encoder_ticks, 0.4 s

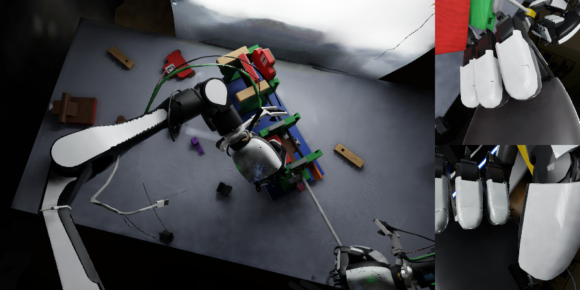R joints -79 -36 58 -84 83 -91, 206 -257 99, 2 0 -100, 64 -77 2, 15, tips 44 95 69, 47 54 74, 26 78 11, 41 75 -2, 54 74 -18. L joints 15 -84 88 112 -81 28, 387 -20 119, 1 1 -100, -74 -67 -1, 74, tips 35 -120 79, 37 -20 82, 23 -72 15, 36 -75 1, 52 -72 -12. Camera 174 47 985, 24 6 -97, 25 -97 0
1152,1642,2712,1088,2988,1011,15,44,95,69,47,54,74,26,78,11,41,75,-2,54,74,-18,2219,1096,3051,3324,1129,2370,74,35,-120,79,37,-20,82,23,-72,15,36,-75,1,52,-72,-12

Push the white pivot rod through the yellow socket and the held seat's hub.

1267,1637,2715,1031,2974,1111,0,44,95,69,47,53,74,26,78,11,41,75,-2,54,74,-18,2220,1096,3051,3324,1129,2371,32,35,-120,79,37,-19,82,23,-72,15,36,-75,1,52,-72,-12
